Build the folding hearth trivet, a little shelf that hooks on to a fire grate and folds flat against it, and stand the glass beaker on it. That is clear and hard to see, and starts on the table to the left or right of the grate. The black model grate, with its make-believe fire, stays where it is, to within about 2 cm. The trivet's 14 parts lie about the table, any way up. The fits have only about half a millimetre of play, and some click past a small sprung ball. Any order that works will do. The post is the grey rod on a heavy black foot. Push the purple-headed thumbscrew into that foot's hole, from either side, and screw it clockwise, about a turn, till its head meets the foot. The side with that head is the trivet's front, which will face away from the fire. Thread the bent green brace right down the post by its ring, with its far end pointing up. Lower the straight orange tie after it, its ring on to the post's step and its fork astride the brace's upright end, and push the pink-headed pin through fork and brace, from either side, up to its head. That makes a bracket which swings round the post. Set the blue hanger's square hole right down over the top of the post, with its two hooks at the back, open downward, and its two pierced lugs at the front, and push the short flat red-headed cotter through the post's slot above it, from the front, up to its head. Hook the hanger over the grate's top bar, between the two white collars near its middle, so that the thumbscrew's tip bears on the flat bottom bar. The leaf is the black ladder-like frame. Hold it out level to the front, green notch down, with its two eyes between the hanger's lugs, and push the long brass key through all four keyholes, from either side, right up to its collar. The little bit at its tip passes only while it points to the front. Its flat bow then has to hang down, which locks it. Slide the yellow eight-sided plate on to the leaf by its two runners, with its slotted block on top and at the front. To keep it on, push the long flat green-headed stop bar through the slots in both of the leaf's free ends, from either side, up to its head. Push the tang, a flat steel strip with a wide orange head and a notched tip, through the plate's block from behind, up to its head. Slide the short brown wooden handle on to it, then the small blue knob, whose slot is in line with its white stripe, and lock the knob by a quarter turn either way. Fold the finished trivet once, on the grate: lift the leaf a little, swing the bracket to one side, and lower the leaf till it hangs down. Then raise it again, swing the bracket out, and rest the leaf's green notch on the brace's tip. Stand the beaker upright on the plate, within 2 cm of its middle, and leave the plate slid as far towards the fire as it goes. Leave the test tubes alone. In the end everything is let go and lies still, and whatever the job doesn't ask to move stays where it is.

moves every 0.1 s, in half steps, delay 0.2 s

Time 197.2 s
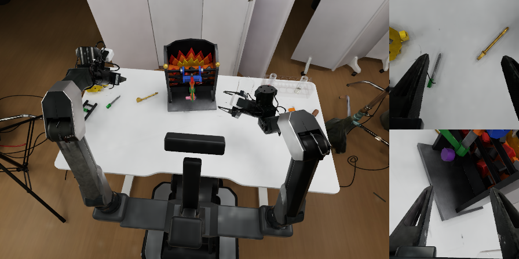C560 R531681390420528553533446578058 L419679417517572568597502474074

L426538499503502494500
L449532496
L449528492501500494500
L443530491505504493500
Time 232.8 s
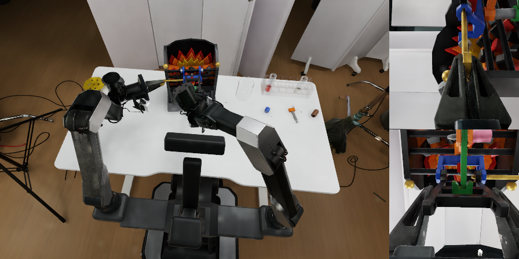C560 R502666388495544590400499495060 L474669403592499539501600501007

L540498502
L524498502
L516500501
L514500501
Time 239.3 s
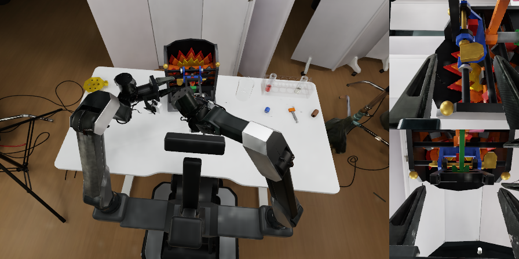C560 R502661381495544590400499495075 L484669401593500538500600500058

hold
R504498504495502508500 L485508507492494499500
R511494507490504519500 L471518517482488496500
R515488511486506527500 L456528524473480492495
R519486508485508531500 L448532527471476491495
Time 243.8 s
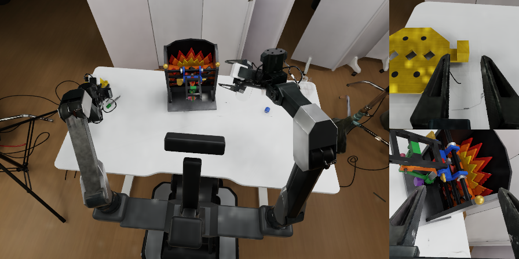C560 R528645393421531553527441576075 L391716440496533594600500504032

R510496499495502512500 L496502500
R504498498 L496502500
L496502500
hold
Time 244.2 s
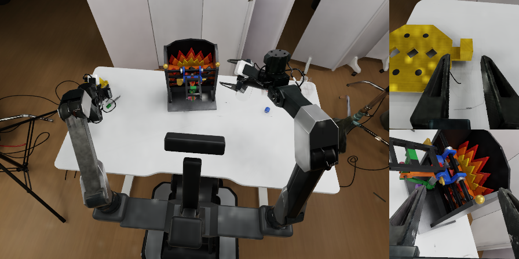C560 R530645393420528553532446577075 L391716440496533594600500505032

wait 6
L505504512
L508508519500502502500
L512510521
L514508517500504504500
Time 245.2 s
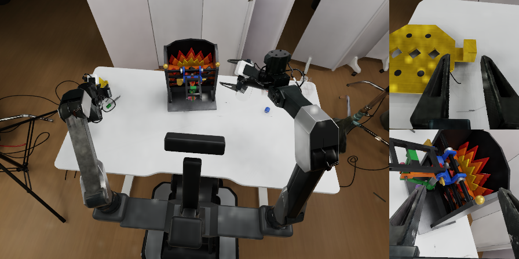C560 R530645393420527553532446577075 L390717442495533594600500506032

L509504515
L507504515
L505504516
L507506515
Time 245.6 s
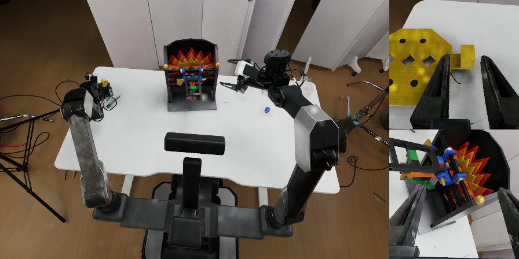C560 R530645393420527553532445577075 L390718445495533594600501505032

L507504511
L507502507
L506500503
L506500501500502500469
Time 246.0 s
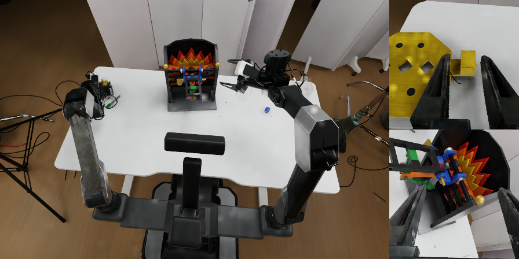C560 R530645393420527553532445577075 L391719447495533594600501505032

L506500501500502500469
L506500501500502500483
L506500501500500500487
L504500500500500500487
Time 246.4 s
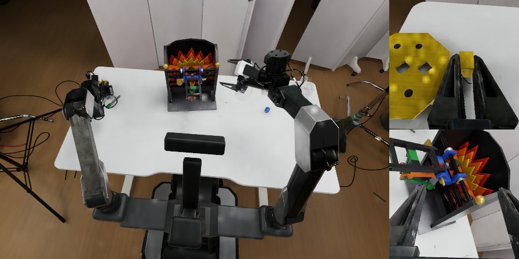C560 R530645393420527553532445577075 L391719447495533594600501505014

L504500500500502500487
hold
hold
hold
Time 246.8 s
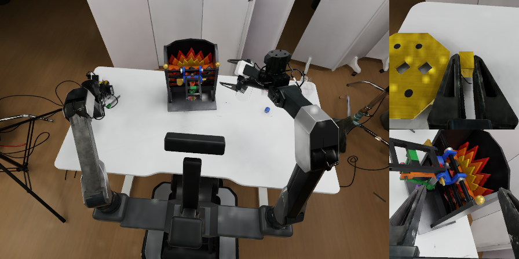C560 R530645393420527553532445577075 L391719447496533594600501504014

hold
L512470499500504500490
L524442498502506500490
L552416495502512500490
L574398493504518502490
L585392486504522502490
L587396480504522502490
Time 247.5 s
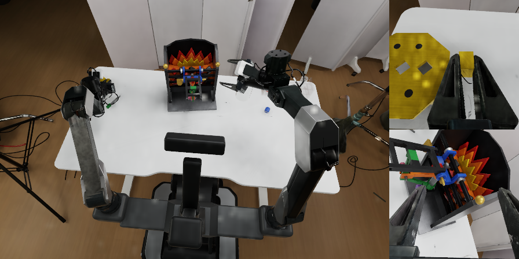C560 R530645393420527553532445577075 L402707445505536593600500495014

L586400472502522502490
L587404466502522502490
L589406460504522500490
L588410454504524500490
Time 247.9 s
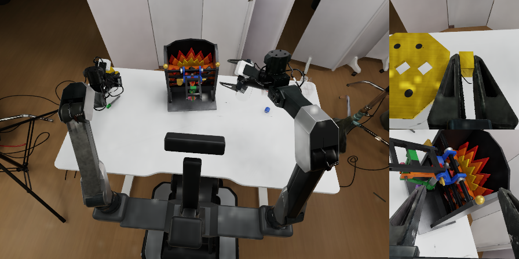C560 R530645393420527553532445577075 L416693440517537591598500482014

L588416446504524502490
L585418442504524502490
L576430447504522500490
L562442452504518500490
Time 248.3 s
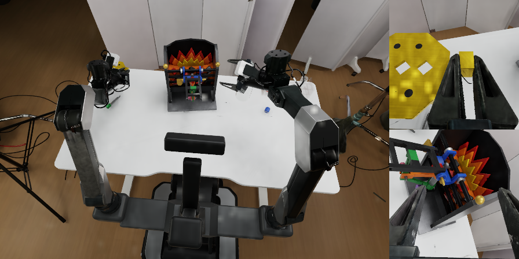C560 R530645393420527553532445577075 L433679430532538587594500466014

L554452455502516500490
L536464471502512500490
L535464469504512502490
L543462460504514502490
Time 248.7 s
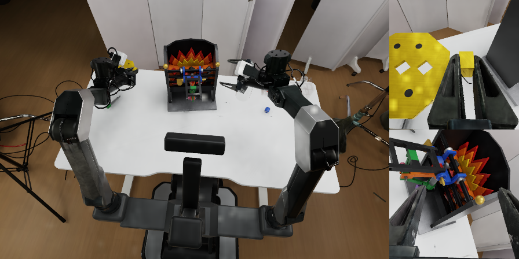C560 R530645393420527553532445577075 L444672422542538583590499456014

L554456451504518500490
L537464467504514500490
L535470465504514500490
L540468456502516500490
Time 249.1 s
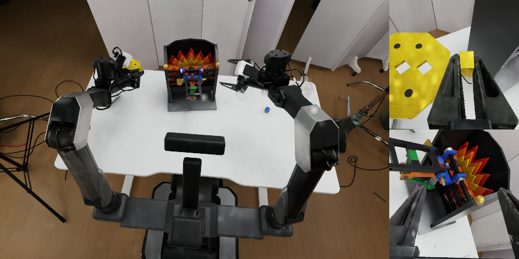C560 R530645393420527553532445577075 L452667414549538578585499447014

L551460445504520500490
L535466463504514500490
L535472461504514500490
L540474452502516500490
